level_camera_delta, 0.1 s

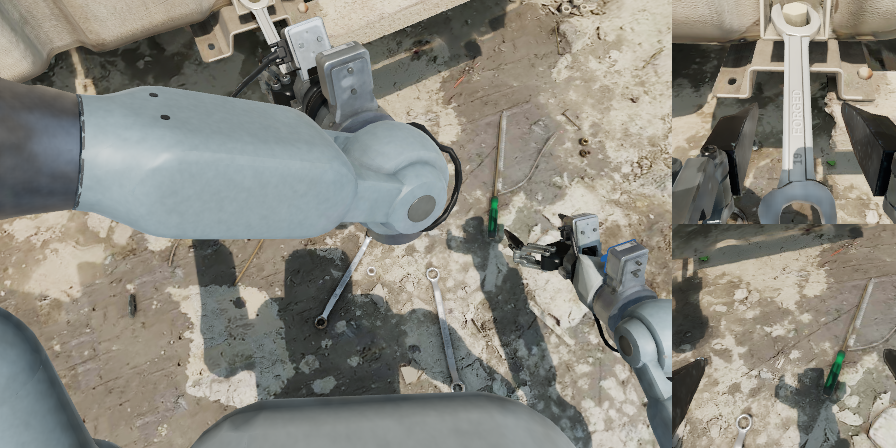R 338 834 325, -24 61 76, 96 2 28, 101. L -68 531 438, -40 43 81, 90 1 44, 49. Camera 1185, 0 93 36, 100 0 0

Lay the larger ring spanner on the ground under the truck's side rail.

L494465496501511499501
